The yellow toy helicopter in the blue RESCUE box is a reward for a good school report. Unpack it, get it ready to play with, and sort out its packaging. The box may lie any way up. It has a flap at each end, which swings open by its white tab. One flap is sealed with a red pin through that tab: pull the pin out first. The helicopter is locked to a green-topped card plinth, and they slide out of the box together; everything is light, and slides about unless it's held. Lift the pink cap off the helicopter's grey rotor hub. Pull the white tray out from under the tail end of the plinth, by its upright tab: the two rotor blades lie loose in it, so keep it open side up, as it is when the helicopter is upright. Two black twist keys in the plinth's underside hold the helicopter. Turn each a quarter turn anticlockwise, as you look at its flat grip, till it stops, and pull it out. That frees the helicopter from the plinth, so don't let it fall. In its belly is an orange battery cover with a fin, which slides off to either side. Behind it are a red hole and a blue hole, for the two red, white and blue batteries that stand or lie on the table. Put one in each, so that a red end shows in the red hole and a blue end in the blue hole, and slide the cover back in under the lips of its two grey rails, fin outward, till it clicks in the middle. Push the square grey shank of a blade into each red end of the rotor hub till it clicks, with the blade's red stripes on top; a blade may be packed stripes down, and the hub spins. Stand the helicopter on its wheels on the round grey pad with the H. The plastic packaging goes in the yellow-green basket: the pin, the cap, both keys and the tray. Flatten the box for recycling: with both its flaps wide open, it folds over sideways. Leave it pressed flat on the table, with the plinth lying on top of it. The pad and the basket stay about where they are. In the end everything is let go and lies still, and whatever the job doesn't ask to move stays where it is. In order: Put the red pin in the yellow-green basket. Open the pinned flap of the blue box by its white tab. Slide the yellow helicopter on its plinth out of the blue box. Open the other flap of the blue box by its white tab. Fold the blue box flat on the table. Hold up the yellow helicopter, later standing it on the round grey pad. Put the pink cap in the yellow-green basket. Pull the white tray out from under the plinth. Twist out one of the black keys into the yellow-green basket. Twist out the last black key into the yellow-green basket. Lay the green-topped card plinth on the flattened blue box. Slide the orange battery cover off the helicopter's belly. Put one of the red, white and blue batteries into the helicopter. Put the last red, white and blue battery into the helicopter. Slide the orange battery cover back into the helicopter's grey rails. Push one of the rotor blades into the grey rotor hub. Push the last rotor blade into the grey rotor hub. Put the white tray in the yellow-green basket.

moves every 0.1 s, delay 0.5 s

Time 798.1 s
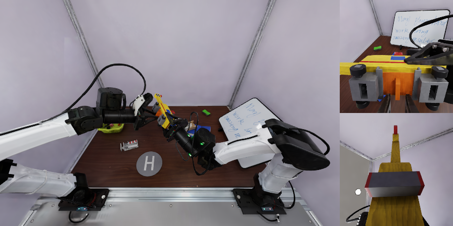C539 R491581350436467569451587495044 L479580353584535540540509409019

R497504499 L464511491496500510500
R498502499 L467527494493501515500
R498501499 L473533496491502516500
L475537496490503517505
L476538497490503518505
L479536498490504517500
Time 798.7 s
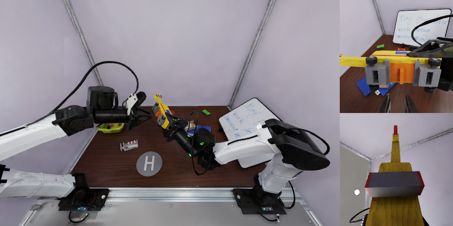C539 R491581350436468569452587495044 L473577352583536543542510410019

R500498499 L479537500490503517500
R500498499 L479537501489503518500
L482531501491503515500
L482532503490503516500
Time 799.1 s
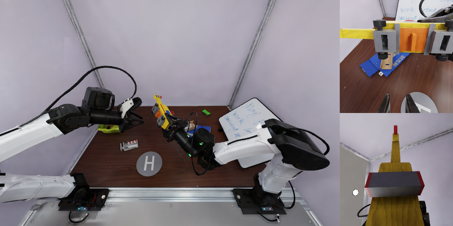C539 R490582350435469569453588495044 L462587353574552542543511410021

L481534505490502517500
L484528505491502515500
L483531507490501517505
L482532509490501519505
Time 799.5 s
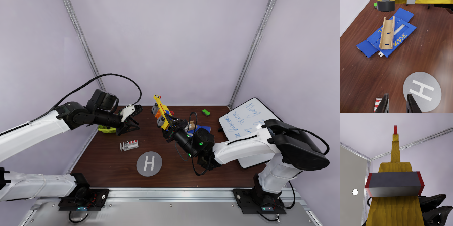C539 R490582350435469569453588495044 L455599356563568537542510410023

L484526509492500516500
L483530510491500518500
L481531510490500520500
L485523509492500516500
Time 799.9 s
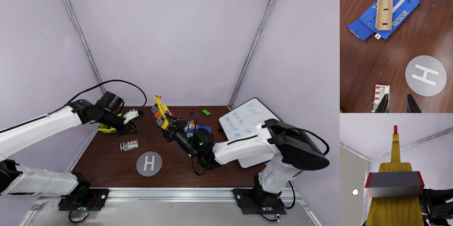C539 R490582350435469569453588495044 L451609358551581529540507409024

L483527510490500519500
L481529508489500521500
L480533510487500524500
L477537509486500526500
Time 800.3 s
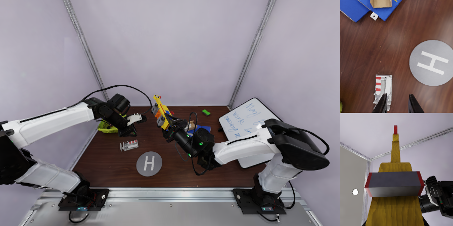C539 R490582350435469569453588495044 L447619362537591521539506408027

L475536504485501526500
L475531501487501525500
L479519498490501519500
L483516494493501513500
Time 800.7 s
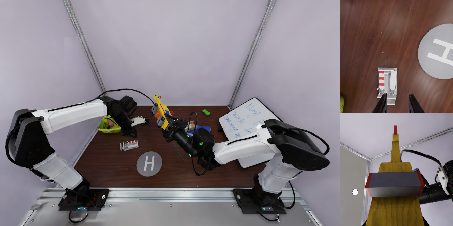C539 R490582350435469569453588495044 L444627367520597513538505408027

L486512493495501509500
L490513493496501507500
L491513492495500506500
L492515491495500505500
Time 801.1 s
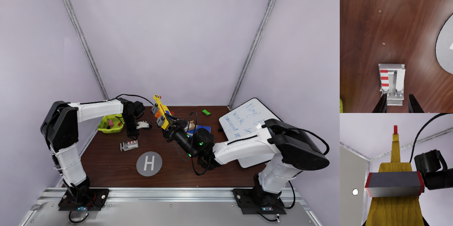C539 R490582350435469569453588495044 L441639372500600503537502407027

L492514491495500504500
L493514491496500503500
L494515492496500503500
L494516492496500503500
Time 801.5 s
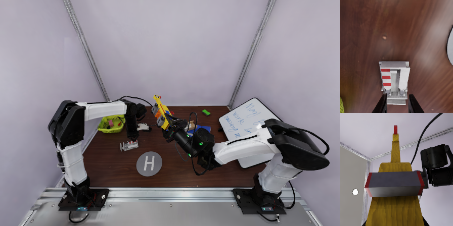C539 R490582350435469569453588495044 L438643372491600500536503407027

L494515492496500503500
L494512492496500503500
L494509492497500503500
L495506492497500503500
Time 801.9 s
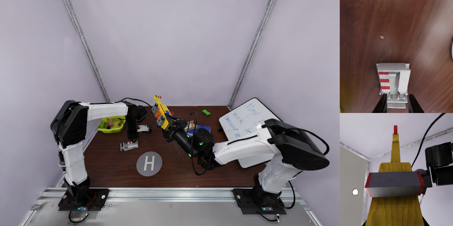C539 R490582350435469569453588495044 L438645372490599498536502407027

L494506491496500503500
L494505491496500503500
L493505491496500503500
L494504491496500503500
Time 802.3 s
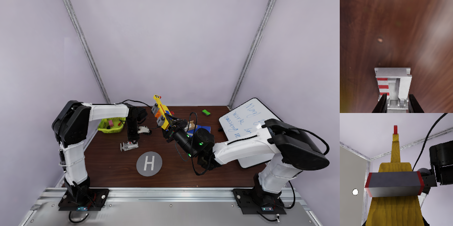C539 R490582350435469569453588495044 L438648372490599498536502407027

L495503493497500502500
L497501495
L497500496
L498499497
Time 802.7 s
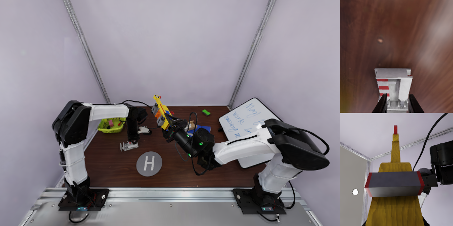C539 R490582350435469569453588495044 L438649372489599499536502407027

L498499498
hold
hold
hold
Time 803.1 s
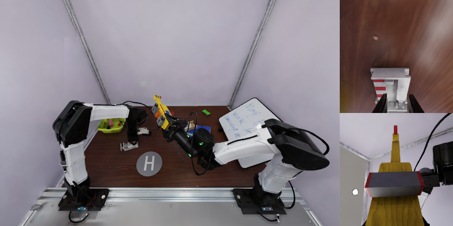C539 R490582350435469569453588495044 L437650371488599497536501407027

hold
hold
L500505500501501500500
L500510499501502500500
